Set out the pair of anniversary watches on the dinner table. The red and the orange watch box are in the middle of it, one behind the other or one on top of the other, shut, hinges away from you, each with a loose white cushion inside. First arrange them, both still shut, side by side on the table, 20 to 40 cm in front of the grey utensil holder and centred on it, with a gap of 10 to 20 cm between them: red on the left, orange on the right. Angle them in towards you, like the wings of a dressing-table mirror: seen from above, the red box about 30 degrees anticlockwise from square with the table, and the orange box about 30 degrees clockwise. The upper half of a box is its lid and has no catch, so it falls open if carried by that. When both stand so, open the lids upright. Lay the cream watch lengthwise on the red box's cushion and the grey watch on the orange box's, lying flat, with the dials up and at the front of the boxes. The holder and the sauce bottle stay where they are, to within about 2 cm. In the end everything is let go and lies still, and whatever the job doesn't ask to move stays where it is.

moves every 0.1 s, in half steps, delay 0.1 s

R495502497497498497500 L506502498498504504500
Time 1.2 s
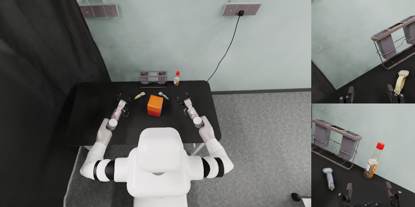C560 R555777426467509594588466534070e600752290 L440776425526508596590535473070e405752285

R491504492496494495500 L512504495497510505500
R483506486494488489500 L522506492496518511500
R479510481491488486500 L528506493494522515500
R475508479490484485500 L532508489491526518500
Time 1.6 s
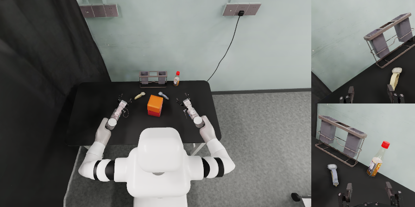C560 R553778424463514592584463540070e602751290 L444778423534513593585539464070e403750286

R470508476490482485500 L535508489491528520500
R474508477490482482460 L535508489492530519460
R470508476489482483460 L535508489492530519460
R471508477489484483460 L532510489491530520460
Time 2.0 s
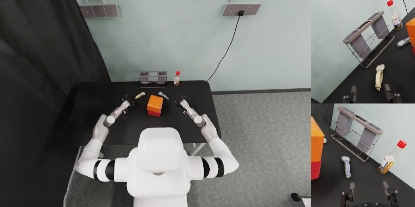C560 R548781419454527585574458553050e606747291 L452780421550525583569546445050e399746290

R470508476489482483460 L534510491491530520460
R471508477489482483472 L532510492492528519472
R474506477490482482488 L534508491492528519488
R471506477490482482500 L535508489492530519500
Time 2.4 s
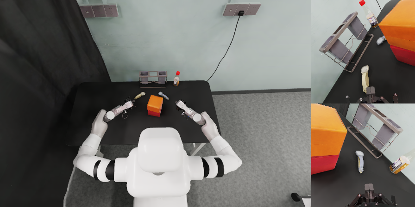C560 R542783414448540576561455565000e609744293 L459783418562538568549550428000e398743296

R473508476489482483500 L535506492492530519500
R471508477489482483500 L536508491492528519500
R472508479490484482500 L538506492492528519500
R471506477492484484500 L538508490492530519500
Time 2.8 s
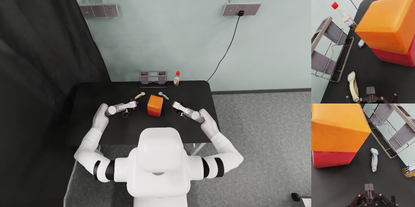C560 R537786409445553565547454576000e611741297 L466786415569551551525550417000e399740304

R473506476490482485500 L538506492492530519500
R475506479490484485500 L535506492493528516500
R479504484491486486500 L530502496494524515500
R479502486494488489500 L523502497496518511500
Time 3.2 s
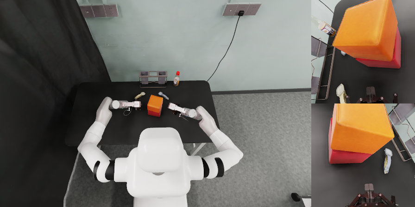C560 R532788404445563555532456584000e611739301 L473789412570563533501546411000e403737313

R488500495498494494500 L514500499499510506500
R491500495497494497500 L510502497498508507500
R490504490496494495500 L512504495496510508500
R489504493496494493500 L516502497497512505500
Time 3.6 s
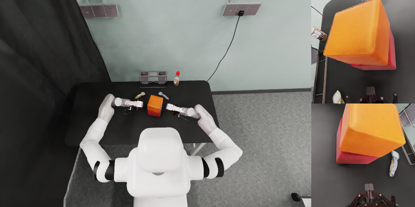C560 R530789402445567550526457587000e610738304 L476789411569568526491544410000e406735318

R488504492495494494500 L513504497497512505500
R486502493496494495500 L513504497496510508500
R491502495498494494500 L512500498498508507500
R495502497 L506498501
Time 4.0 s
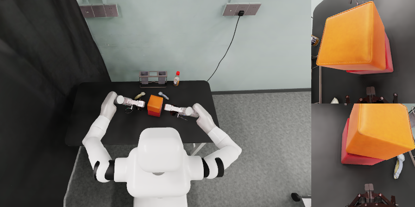C560 R527790401446571545520459589000e609738306 L479790410567572519482541410000e409734321

hold
hold
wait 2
R489516506500502500500 L507516502
R473532512 L517534502
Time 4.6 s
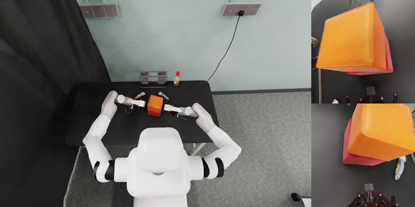C560 R527790401447572545519459589000e608738307 L480790410567572518481540411000e410734322

R462542510 L524542501500502500500
R460540512498502501500 L526544500
R463540512 L524542501
R463540512 L523542499
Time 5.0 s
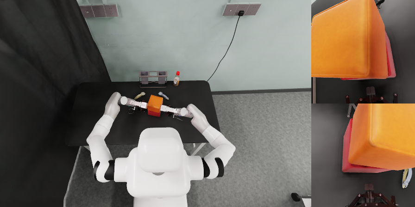C560 R520798403447572545520459589000e602742310 L484798411567572518480541411000e415735324

R471526508 L520528496
R478508505 L521514494
R487500506 L515504496
R491500505 L512502495
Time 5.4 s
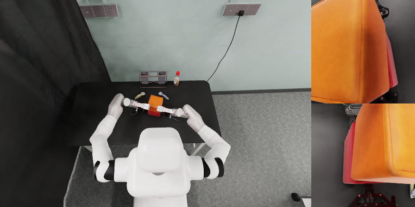C560 R515802404447572545521459589000e597744312 L487802411567572518480541411000e418736325

R493496504 L509496495
R488488502 L511492494
R472484494501490502500 L498488481500494497500
R457480489503480503500 L485486469500486497500
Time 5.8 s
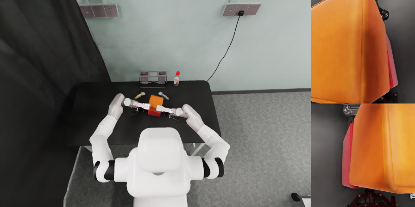C560 R514803405448573545520460589000e597744313 L487802410566573519481540411000e416737323

R444482482503474503500 L469490453500478497500
R438486478503470503500 L464492444500474497500
R452488485503480503500 L481496458499486496500
R450490484501480504500 L484494459501486494500
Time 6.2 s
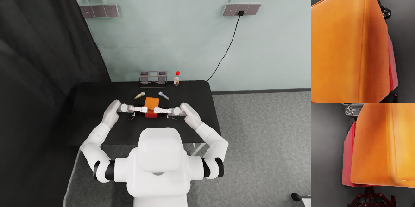C560 R506801402442573536506459591000e595743317 L479801403561573529495540409000e405739312

R440490477500472503500 L473490455502476496500
R449488482500478503500 L481496458500486497500
R446488482503478503500 L483494457500486497500
R437490477503472503500 L474490452501476494500
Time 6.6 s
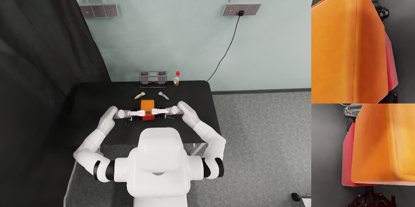C560 R499801399438573527493460591000e591742320 L472801397557573538508541409000e397739301

R447490479501478504500 L483496457499486496500
R447490479501478504500 L483496457500486497500
R434490474501470504500 L474490452502476496500
R445488478500478503500 L483494460500484497500
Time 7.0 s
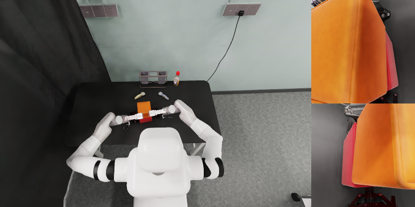C560 R491801395434573518479459589000e587741324 L465801389550573547523541412000e391738291

R449490479500480503500 L487494462500488497500
R447492476501478504500 L484492461500484497500
R444490476501478504500 L481494461500484497500
R451492478500480503500 L489494468500486497500
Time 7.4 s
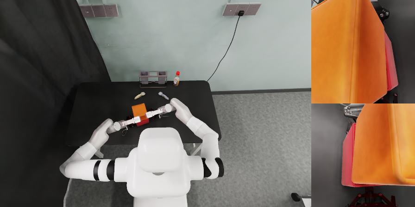C560 R484801392432573508467459585000e581740328 L458801382543573553534541416000e386734283

R456492481500484503500 L493496472500488497500
R460492483501486504500 L497496477502492496500
R466492484499488506500 L500496482501494494500
R470492486498490504500 L501494486499496496500
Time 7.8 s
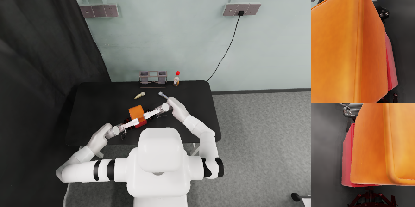C560 R479802390432573502459460582000e576739330 L454802377538573557542541419000e384732277

R471496487500492503500 L503498487500496497500
R471498487501492504500 L502502490
R473502486501492504500 L504506489500498497500
R475504485500492503500 L505506491
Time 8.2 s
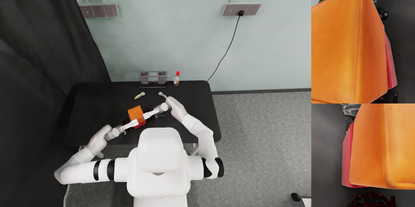C560 R477802390431573500456459580000e573739332 L453802376537572559545541421000e384731275

R479500484498494504500 L506502492
R482498484498496504500 L510500497
R485498484 L510498497
R485498484 L510498497
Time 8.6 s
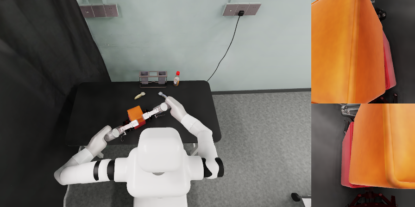C560 R476803390431573499456459580000e572739332 L453803375537572559545541421000e383731275

R485498484 L510498497
R485498484 L510498497
R485498484 L510498497
R485498484 L510498497
R485498484 L510498497
R485498484 L510498497
R485498484 L510498497
R485498484 L510498497
R496496493 L498496491
R507494499 L486494483
R520486509 L479486484
R534482519500504500500 L471482487500502500500
R532454520500510500500 L473456496501506502500
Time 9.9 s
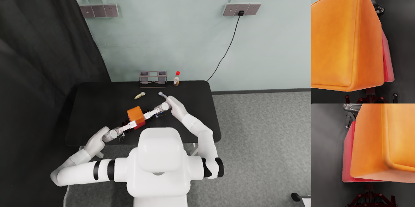C560 R478802390430572497455459579000e574738332 L450801373538572558545540420000e381727273

R523428512500510500500 L474436503500510503500
R497406497503510503500 L494414518501512502500
R477400485503510503500 L507406531503510500500
R479438484 L510436525503506500500
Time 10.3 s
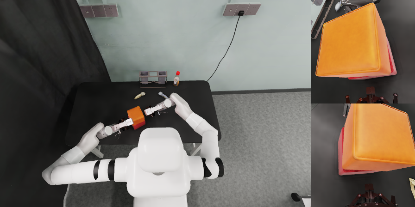C560 R481788391431572503461460583000e580736332 L448789373542573554540539417000e377718274

R491474495 L501474514
hold
hold
hold
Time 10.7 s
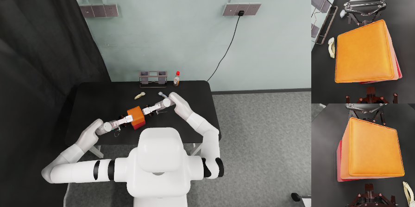C560 R479783390430571504462459583000e582736332 L449783376543572555538540417000e376717275

R499500496 L506500498
R492502491 L513502497
R487504490 L518502500
R484504490 L518500506
R484502490 L515500506
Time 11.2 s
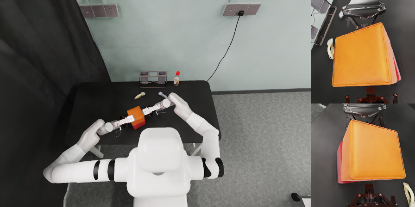C560 R478783389430571504463459583000e581736331 L451784376543572554538540417000e377719276

R488502492 L509500505
R489496493 L507494502
R488488492 L507486502
R497476490500500500500 L518474503502504499500
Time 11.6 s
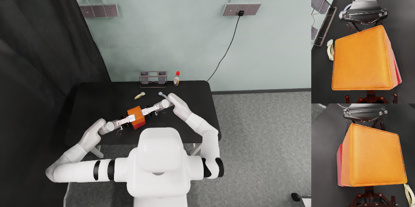C560 R476783388431572504463459584000e581736331 L452783376542573554538540417000e378721277

R505466491501502502500 L528462506502506499500
R531468490501508502500 L553466508503512497500
R551476487500512503500 L573474510503516497500
R534488485500506503500 L559482506502512496500
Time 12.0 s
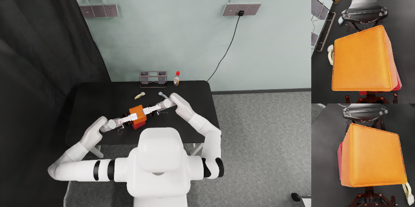C560 R482779388432573509467460585000e586735330 L457779377544573552534541415000e380724280

R534492485501508504500e543496477 L559486509502512496500
R546492483501512504500 L569492508502516496500
R552498481498510501500 L576492505501518494500
R550496482500510503500 L575490506502518496500
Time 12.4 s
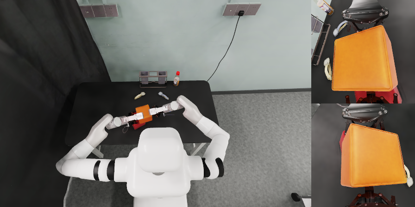C560 R494778387433573515476459588000e597734324 L468779379548573548526540412000e384730287

R556494483500512503500 L579490508502518496500
R550494482500510503500 L576490505502516496500
R549494484500512503500 L575490506502518496500
R554496481500512503500 L579492505500520497500
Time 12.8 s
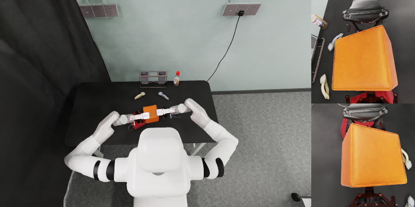C560 R507778386435573522485459590000e607733316 L480779381553573543517540410000e390735295

R550496482500510503500 L575490506502518496500
R550496485500512503500 L576490505502518496500
R557496484500514503500 L582490505500518497500
R551496484500510503500 L575490503500518497500
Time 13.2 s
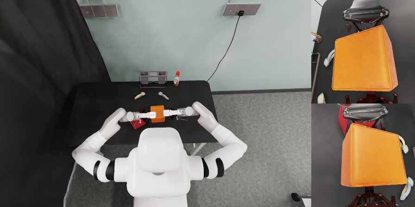C560 R520778384438573529495459591000e615729307 L493779382557573537507540409000e397738303

R550500485500512503500 L576496505502520496500
R554504484500516503500 L580502507502522496500
R541506484500512503500 L569502503500518497500
R531522485500516503500 L561516505500522497500
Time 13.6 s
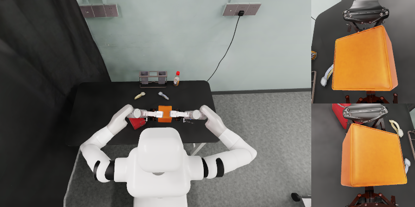C560 R533779383441572536506459591000e622724298 L506780384562573530496540409000e406740312

R532538482500522503500 L562534506500528497500
R521534478500516503500 L551532499499522498500
R512538480500516503500 L544536500500522497500
R510546484500520503500 L542544504500526497500
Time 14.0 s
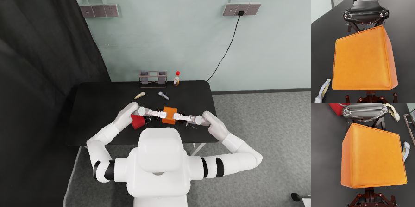C560 R542786381448572545519458589000e625722291 L515786386566573520483541410000e413740318

R509550480498518504500 L540548501499526498500
R499528486500510503500 L530526499499516498500
R495522488500506503500 L526520497499510498500
R495522491500506503500 L526520497500512497500
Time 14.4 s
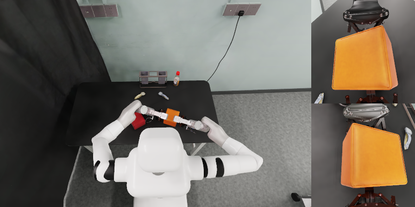C560 R545794379454572551530458586000e625723288 L520795388567573512471540413000e420740322

R494524489500506503500 L527522496500512497500
R492518494501506504500 L525516495500510497500
R492514494501504504500 L522510495499508496500
R489512493 L521508494499506496500
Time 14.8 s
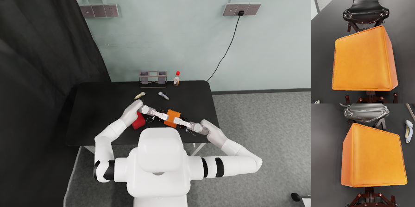C560 R547799378457572554534458584000e625724287 L522800388568573508466540415000e424741324

R486510496 L518508493
R486510499500500503500 L518508493
R485510497 L518508493
R485508497 L518504490
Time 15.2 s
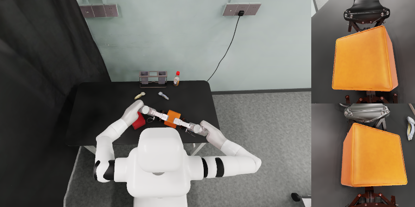C560 R547802378458573554536458584000e624726286 L522803389568573507466540415000e425741324

R485504497 L517500489
R483500496 L515498487
R485498494 L514498489
R488498495 L514498489
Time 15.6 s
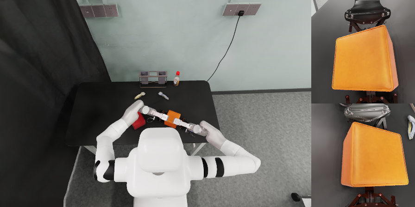C560 R547803379458573554536458583000e624726286 L523803389568573507466541415000e426741324

R488498495 L514498489
R488498495 L514498489
R488498495 L514498489
R488498495 L514498489
R488498495 L514498489
R488498495 L514498489
R488498495 L514498489
R488498495 L514498489
R501496489 L501496494
R512494483 L489494499
R519490485506500501500 L479490506505504496500
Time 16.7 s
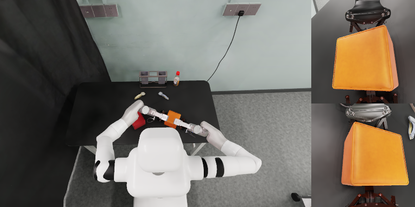C560 R548802377456572554536459584000e625725285 L523803389569572506465541416000e425741324

R522488489509500498500 L473486512509502495500
R516484485516498497500 L475478510515502490500
R513478484522498495500 L474476503517504486500
R501480476523496494500 L481480490520504484500
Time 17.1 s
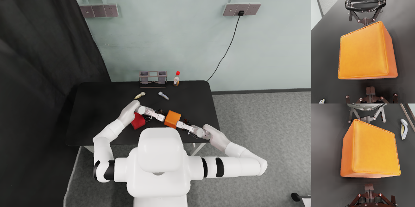C560 R552799375457567561535450579000e627719282 L518799390573568510465549420000e420741322

R493482475526496494500 L487480485523504484500
R483490476523496494500 L497486474521506485500
R479496478519498495500 L502490477518504488500
R479496484516498497500 L504496479514502489500
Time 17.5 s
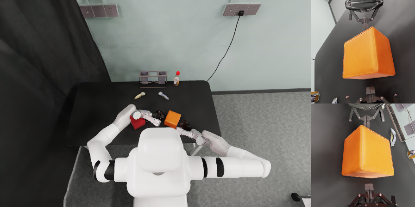C560 R550794372459556572530434569000e629716280 L517795387580557517469565431000e413742316

R487500487507498499500 L501498486508502494500
R491502492506500501500 L500502487506502495500
R488498495512500498500 L503498487508502494500
R484502490510498497500 L504502483509502492500
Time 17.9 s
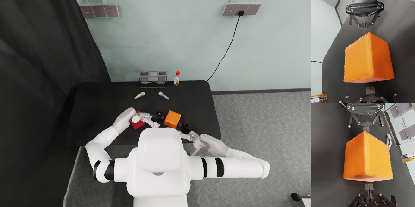C560 R548793371459550576528428563000e628718279 L518794385583552520471571436000e411743313

R486502489510498497500 L504500483511502491500
R488500492509500498500 L503502485508502494500
R494504492 L501504489
R497504497 L501502494
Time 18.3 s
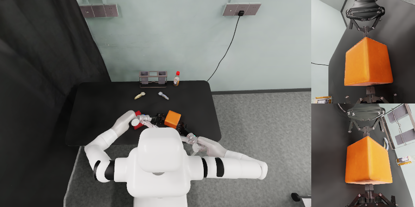C560 R546793370459546579526423558000e627720278 L518794383586546522474577441000e410744310

hold
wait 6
R499502496 L505502496500502500500
R496504495500502500500 L511504491500504500500
R495504497 L512504493
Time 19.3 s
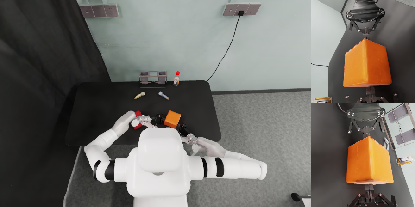C560 R545794369460546579527423558000e627721278 L519794382586546521473577442000e410745310

R493502501 L509502495
R494500502 L506500498
R494500502 L507500496
R495494504495500504500 L510496497493500504500
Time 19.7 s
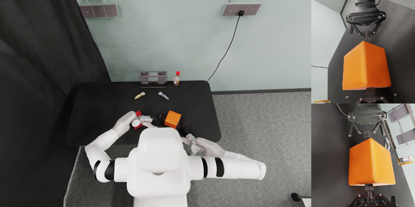C560 R544794369460546579527423558000e626722278 L520795381586546521473577442000e410745310

R497490505489500506500 L510492497487500506500
R495476509479500512500 L513476500479502509500
R494464515471500516500 L514466504470502511500
R494454521471498516500 L516456510469502513500
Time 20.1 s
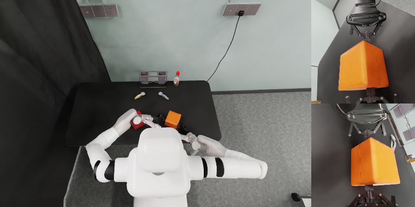C560 R544794369458555572532434568000e627719279 L520794380583555514468566432000e412743313

R498452523473498517500 L517458512467502514500
R501454523473500517500 L520460512469502513500
R502456524473500517500 L521460514470500511500
R499468521488500510500 L518472509484500505500
